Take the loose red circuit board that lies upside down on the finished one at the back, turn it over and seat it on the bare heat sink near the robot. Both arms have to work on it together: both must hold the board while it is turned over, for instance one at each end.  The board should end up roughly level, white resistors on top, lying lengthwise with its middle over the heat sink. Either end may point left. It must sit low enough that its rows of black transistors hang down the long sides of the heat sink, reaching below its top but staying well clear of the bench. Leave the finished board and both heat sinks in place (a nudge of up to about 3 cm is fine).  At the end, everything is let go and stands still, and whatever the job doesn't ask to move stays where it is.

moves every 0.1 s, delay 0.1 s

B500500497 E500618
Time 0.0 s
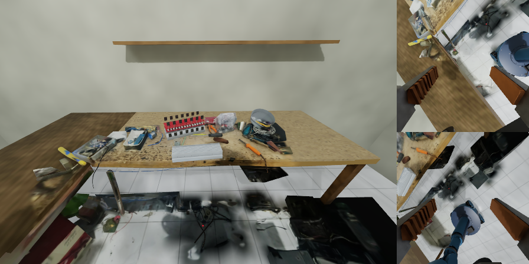C532 R617552281497593537575527439068 L374551284498592539575528440069 E500537

E500618
E500577
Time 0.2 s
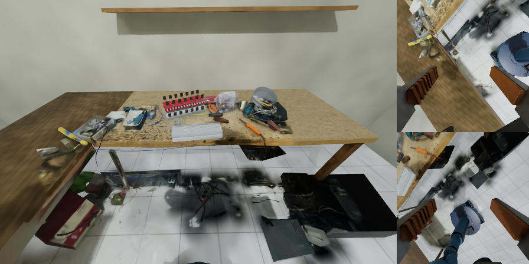C552 R617548279497593537575527440068 L374547281498592539575527440069 E500548

E500522
hold
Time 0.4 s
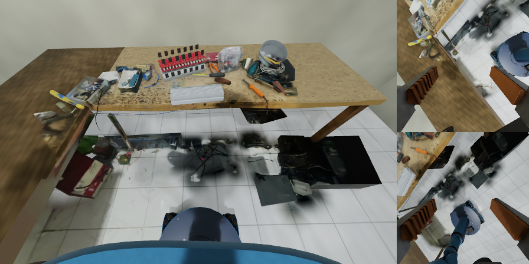C556 R617547279497593537575527440068 L374546280497592539575527440069 E500556

hold
B505499503
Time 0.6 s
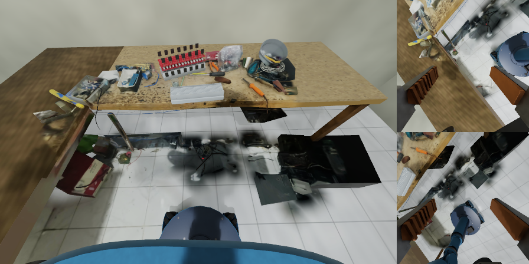C556 R617547279497593537575527440068 L374546280497592539575528440069 E500556

B509498505
B514496508
B517495508
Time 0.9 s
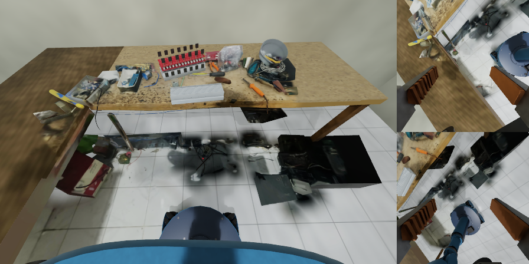C556 R617547279497593537575527440068 L374546280497592539575528440069 E500556

B518495509
B519495509
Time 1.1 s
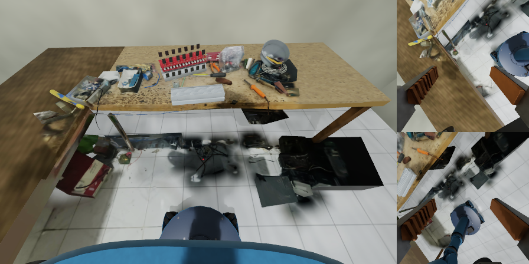C556 R617547279497593537575527440068 L374546280497592539575528440069 E500556

B519495509
B519495510
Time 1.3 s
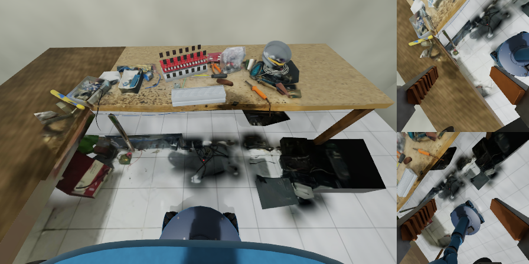C556 R617547279497593537575527440068 L374546280497592539575528440069 E500556

B519495510
B518495510
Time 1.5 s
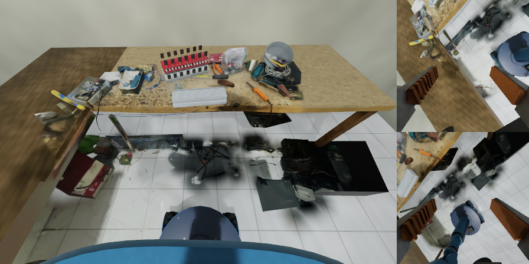C556 R617547279497593537575527440068 L374546280497592539575528440069 E500556

B518495510
B518495509
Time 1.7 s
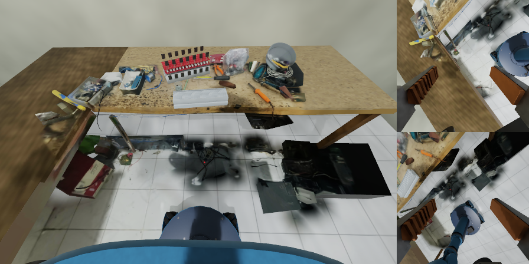C556 R617547279497593537575527440068 L374546280497592539575528440069 E500556

B518495509
B518495509
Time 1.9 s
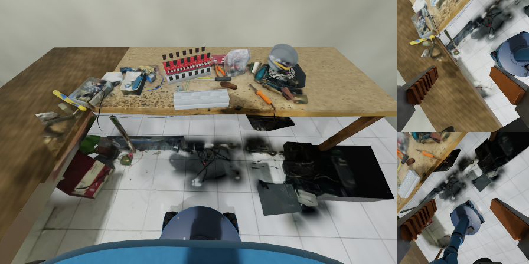C556 R617547279497593537575527440068 L374546280497592539575528440069 E500556

B518494509
B518494509
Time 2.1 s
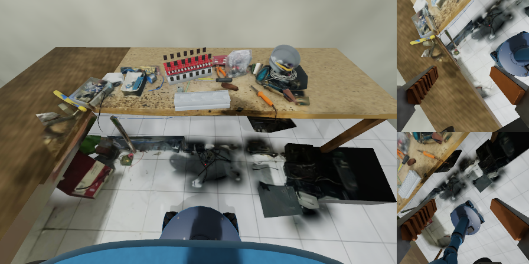C556 R617547279497593537575527440068 L374546280497592539575528440069 E500556

B519494509
B519495510
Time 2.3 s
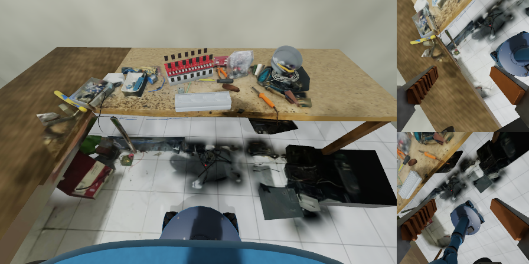C556 R617547279497593537575527440068 L374546280497592539575528440069 E500556

B519495510
B518495510
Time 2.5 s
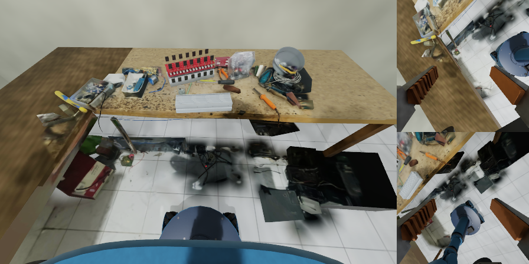C556 R617547279497593537575527440068 L374546280497592539575528440069 E500556

B518495509
B518495509
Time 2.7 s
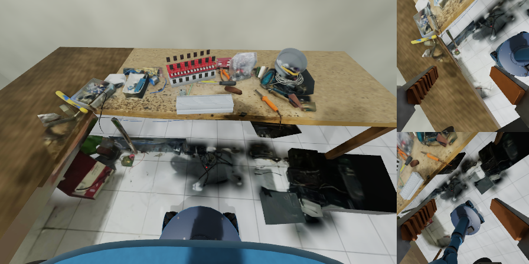C556 R617547279497593537575527440068 L374546280497592539575528440069 E500556

B518495509
B519495509
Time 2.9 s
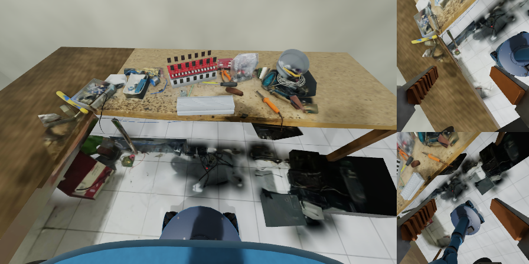C556 R617547279497593537575527440068 L374546280497592539575528440069 E500556

B518495510
B519495509
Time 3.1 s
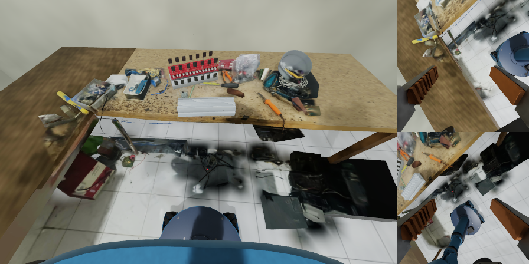C556 R617547279497593537575527440068 L374546280497592539575528440069 E500556

B518495510
B518494510
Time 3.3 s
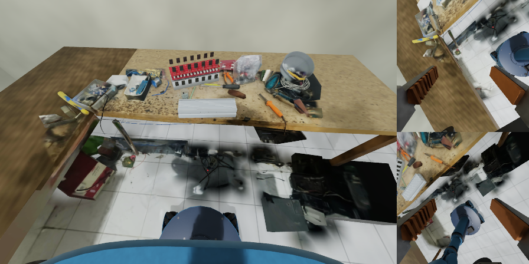C556 R617547279497593537575527440068 L374546280497592539575528440069 E500556

B518494509
B518494509
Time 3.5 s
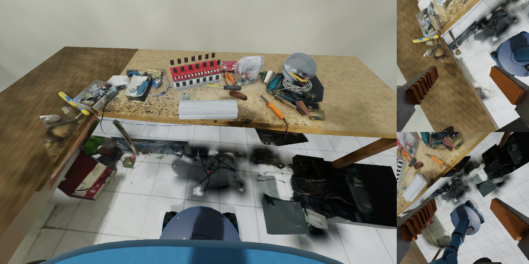C556 R617547279497593537575527440068 L374546280497592539575528440069 E500556

B519495509
B519495509
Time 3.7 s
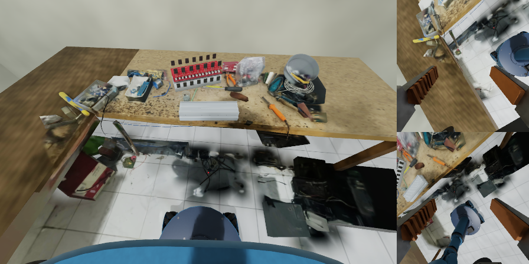C556 R617547279497593537575527440068 L374546280497592539575528440069 E500556

B519495510
B518495510
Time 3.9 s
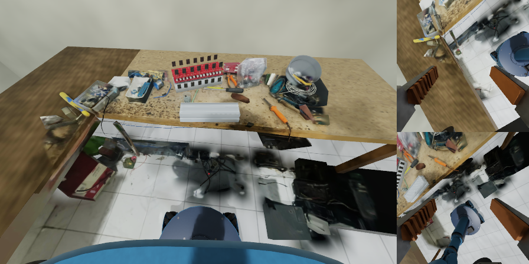C556 R617547279497593537575527440068 L374546280497592539575528440069 E500556

B518495510
B518495510
